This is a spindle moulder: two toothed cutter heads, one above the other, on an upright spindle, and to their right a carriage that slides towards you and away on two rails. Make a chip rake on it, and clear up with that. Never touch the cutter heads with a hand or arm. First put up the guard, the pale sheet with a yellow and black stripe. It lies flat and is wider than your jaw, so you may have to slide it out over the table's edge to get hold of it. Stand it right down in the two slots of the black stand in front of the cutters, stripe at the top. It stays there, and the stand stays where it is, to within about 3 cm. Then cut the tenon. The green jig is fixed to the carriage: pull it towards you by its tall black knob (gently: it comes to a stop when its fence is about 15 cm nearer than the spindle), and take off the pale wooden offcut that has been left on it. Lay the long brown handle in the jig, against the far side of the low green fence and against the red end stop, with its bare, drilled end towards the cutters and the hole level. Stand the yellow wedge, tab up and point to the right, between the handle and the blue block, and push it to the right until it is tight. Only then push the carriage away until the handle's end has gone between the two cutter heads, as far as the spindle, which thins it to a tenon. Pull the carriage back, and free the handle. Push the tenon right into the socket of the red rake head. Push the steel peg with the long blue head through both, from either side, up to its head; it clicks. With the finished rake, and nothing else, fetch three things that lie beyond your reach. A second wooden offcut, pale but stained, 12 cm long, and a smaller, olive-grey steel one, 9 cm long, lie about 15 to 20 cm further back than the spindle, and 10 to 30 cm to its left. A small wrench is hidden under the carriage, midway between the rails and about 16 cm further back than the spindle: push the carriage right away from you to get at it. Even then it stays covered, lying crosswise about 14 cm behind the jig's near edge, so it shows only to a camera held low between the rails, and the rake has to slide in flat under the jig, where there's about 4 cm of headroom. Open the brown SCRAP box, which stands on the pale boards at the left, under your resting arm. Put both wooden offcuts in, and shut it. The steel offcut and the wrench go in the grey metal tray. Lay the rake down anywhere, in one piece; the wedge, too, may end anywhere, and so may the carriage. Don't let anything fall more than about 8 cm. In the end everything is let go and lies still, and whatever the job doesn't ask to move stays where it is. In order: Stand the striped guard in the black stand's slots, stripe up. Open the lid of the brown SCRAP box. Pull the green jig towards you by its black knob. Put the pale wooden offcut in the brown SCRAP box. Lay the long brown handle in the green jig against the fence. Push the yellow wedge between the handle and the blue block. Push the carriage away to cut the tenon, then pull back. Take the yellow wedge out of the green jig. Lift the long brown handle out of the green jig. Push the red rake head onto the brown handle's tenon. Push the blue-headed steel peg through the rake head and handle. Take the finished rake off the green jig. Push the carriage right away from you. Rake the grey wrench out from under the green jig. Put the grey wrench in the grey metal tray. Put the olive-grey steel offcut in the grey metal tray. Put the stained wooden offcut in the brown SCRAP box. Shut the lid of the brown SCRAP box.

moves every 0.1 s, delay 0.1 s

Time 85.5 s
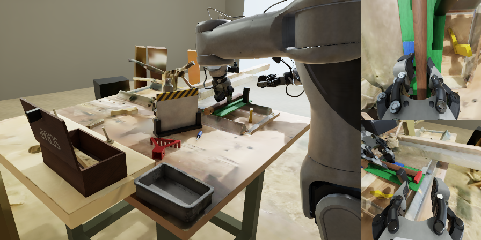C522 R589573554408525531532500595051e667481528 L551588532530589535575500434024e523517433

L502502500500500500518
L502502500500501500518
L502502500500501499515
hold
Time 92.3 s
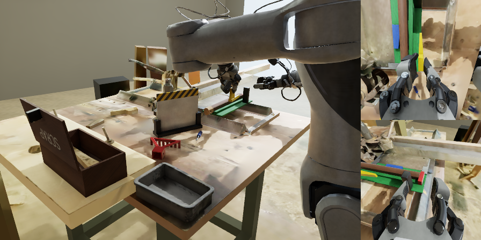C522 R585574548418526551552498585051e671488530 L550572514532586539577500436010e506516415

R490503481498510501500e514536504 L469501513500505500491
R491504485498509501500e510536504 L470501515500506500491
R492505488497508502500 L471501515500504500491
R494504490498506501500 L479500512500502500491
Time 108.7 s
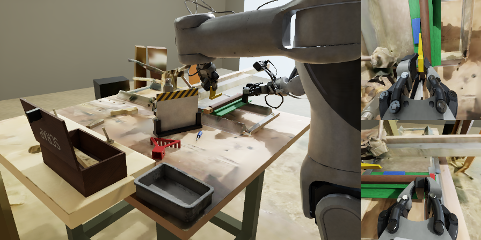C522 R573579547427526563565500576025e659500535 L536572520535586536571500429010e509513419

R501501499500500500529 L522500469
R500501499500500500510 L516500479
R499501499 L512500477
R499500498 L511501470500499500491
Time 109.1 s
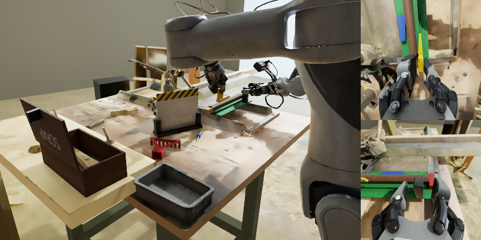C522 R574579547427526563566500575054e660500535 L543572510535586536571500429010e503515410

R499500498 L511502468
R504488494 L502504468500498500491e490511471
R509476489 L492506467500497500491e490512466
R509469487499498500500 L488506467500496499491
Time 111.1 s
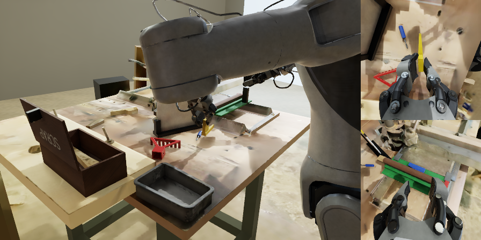C522 R568568536417549524526496596044e657466522 L521584455525587543586501448010e500516352

R489499493499485491500e493489492 L501524497
R485497493499483492500 L501529498
R485498494501483492500 L501529499
R485501492501483491500 L502518500
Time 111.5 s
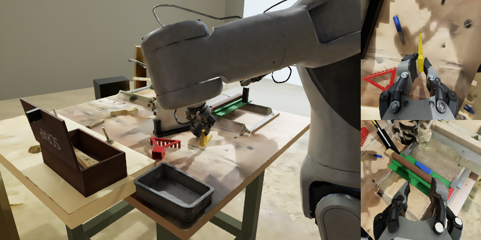C522 R564568533420559505504497600044e653462519 L521594454525587543585501448010e500518350

R485503491501483491500 L502506500
R484504491502483492500 L500500502500500499531
R484505490502483492500 L500499501500500500531
R483506488502483491500e479504501 L500499501500500500523
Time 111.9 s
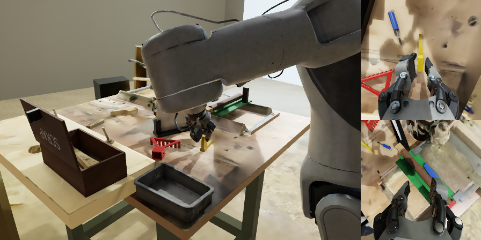C522 R557569529428568487480498598044e644461518 L521596454526587543586500448035e500519351

R482507488503483491500e478506502 L501499501500500500505
R480507488503482493500
R481509488504482493500 L500499502
R483510488504484493500 L499484501
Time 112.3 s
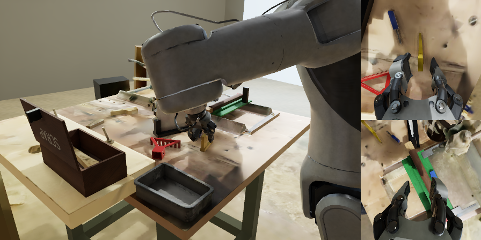C522 R550571525441576474457497590044e635464518 L521596454526587542586500448039e500518351

R484509488504485494500 L498469501
R488507490503488495500 L496468503e501495495
R487508490503487494500 L483480498498497502521e501498497
R485509489504485493500 L471490492494493503521
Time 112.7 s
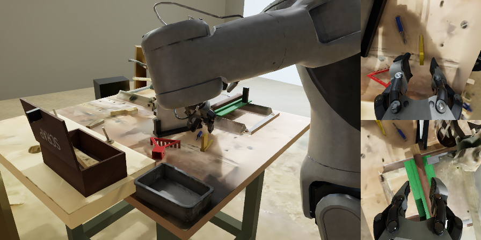C522 R545574521452581467441498581044e626466517 L519587453525588541586499450047e501517350

R487507491503489496500 L475494495496495503512
R489507491502490496500e485511499 L475496496496495502500
R489508490503488495500 L469499492494494502500
R486507490503488496500 L468499494494494503500
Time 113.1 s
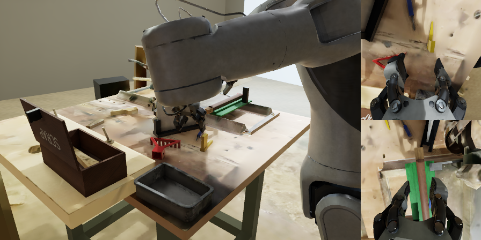C522 R539576518462585463429499570044e618470516 L507586449518592535591498458059e500515350

R493505493502493497500 L469499494494494503500
R498503497 L469499494494494503500
R501502498 L470499494495494503500
R501502498 L483498498497496502500
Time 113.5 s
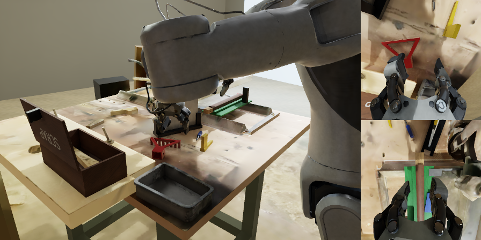C522 R537577517466586463425499567044e615472515 L494586445511596527594499466059e500515351

R501502498 L486499498498497501500
R501502498 L486499497497498501500
R501502499 L485500496497497501500
R501501499 L489499499498498501500
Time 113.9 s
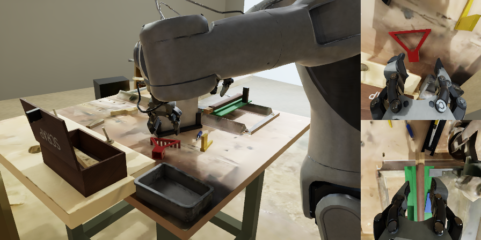C522 R537577516466586463425500566044e615472515 L489586444508597524595499470059e499515352

L491499499
L493499500499499501500
L494499500
L494499501499499500500
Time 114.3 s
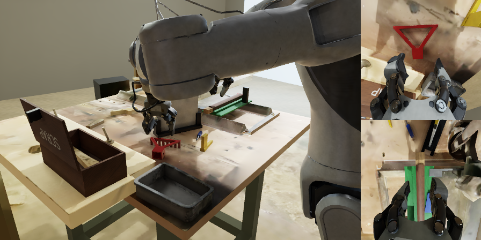C522 R538577516466587463425500566044e615472515 L485586443507597522596500472059e499514353

L494499500499499500500
L494499500499499501500
L496499500
L498499501
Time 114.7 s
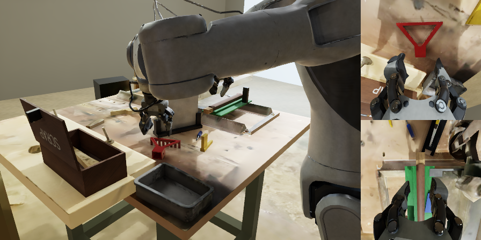C522 R538577516467587463425500566044e614472515 L483586442506598520596500473059e499515354

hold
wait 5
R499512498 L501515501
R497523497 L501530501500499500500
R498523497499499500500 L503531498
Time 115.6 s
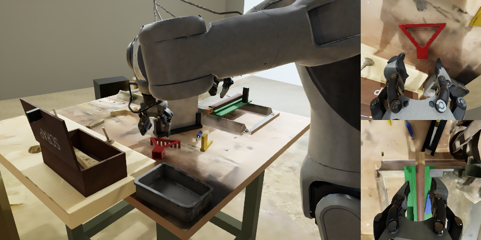C522 R537581516467587463425500566044e613474515 L483591443505598521596501474059e498516355

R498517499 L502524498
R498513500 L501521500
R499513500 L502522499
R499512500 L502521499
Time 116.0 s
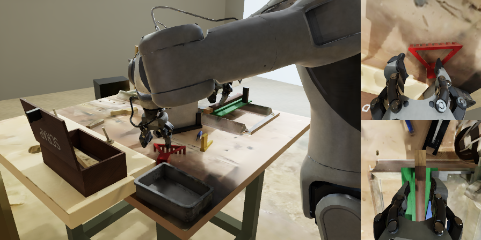C522 R537587515468587462424500565044e611478517 L483600443505598520597501474059e499519356

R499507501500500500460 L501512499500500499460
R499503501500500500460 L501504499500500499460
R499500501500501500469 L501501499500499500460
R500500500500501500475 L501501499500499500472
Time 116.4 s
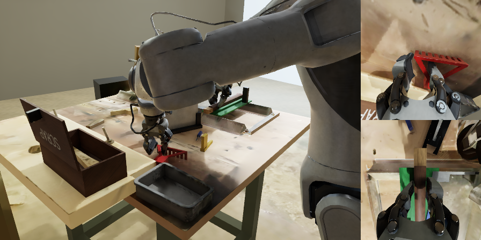C522 R537589515468587462424500565026e610480517 L484603443506598521597500474018e499520357

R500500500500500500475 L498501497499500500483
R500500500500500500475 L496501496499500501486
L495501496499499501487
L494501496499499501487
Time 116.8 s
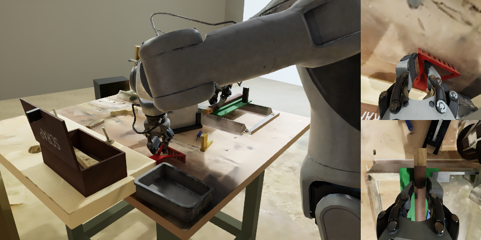C522 R537589515468587462424500565026e611479517 L485603444507597521596499473013e499520357

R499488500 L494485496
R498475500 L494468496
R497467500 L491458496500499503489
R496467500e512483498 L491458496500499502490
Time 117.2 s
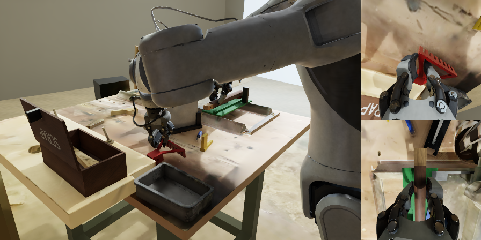C522 R537582515468587462424501565026e612476516 L485593444507598521596499473010e498517356

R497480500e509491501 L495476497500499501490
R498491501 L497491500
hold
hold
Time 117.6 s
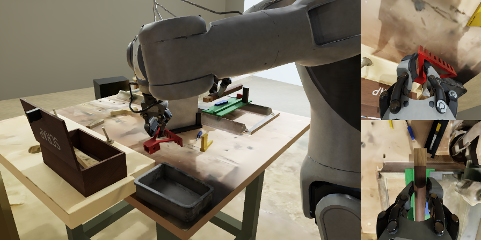C522 R536577515468587462424500565026e614473515 L483587443506598521597500474010e498515356

hold
L506506507495494503491
L512511515490488506491
L520515520490490505491
L518516518491490505491
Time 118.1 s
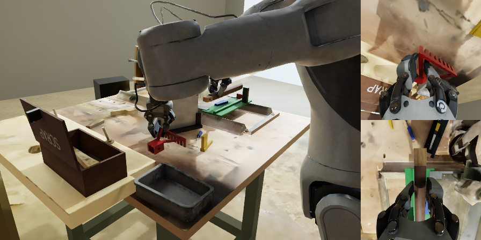C522 R536577515468587462424500565026e614473516 L487591447497599510599504488010e497517362

L513520513494491503491e496502527
L511522510498494501491e498499518
L503521503499496501491
L501519501
